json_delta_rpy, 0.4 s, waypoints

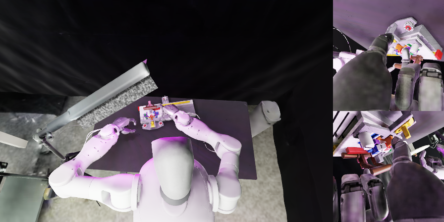R 514 88 103, 11 54 -84, -96 -16 -23, 78, tips -55 -53 200, -54 -146 200, -26 -79 97, -5 -80 91, 14 -85 82. L 402 261 122, -1 -48 -88, 100 6 -4, 32, tips -43 82 193, -43 123 194, -22 83 95, -3 85 90, 15 90 78. Camera 7 29 1301, 40 1 -91, 1 -100 -1

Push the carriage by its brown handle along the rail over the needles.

{"right": {"position": {"x": 2.4, "y": -18.9, "z": 34.3}, "rotation": {"roll": 0.0, "pitch": 0.1, "yaw": 0.1}, "grip": 0.83, "thumb": {"thumb_x": 0.1, "thumb_y": -0.3, "thumb_z": 0.0}, "index": {"index_x": 0.2, "index_y": 0.5, "index_z": 0.1}, "ring": {"ring_x": 0.0, "ring_y": 0.1, "ring_z": 0.1}}, "left": {"position": {"x": 0.1, "y": -0.2, "z": 0.1}, "rotation": {"roll": 0.1, "pitch": 0.0, "yaw": 0.0}, "grip": 0.35, "thumb": {"thumb_x": 0.0, "thumb_y": 0.2, "thumb_z": 0.0}, "index": {"index_x": 0.2, "index_y": -0.7, "index_z": -0.2}, "middle": {"middle_x": -0.1, "middle_y": 0.1, "middle_z": -0.1}}}
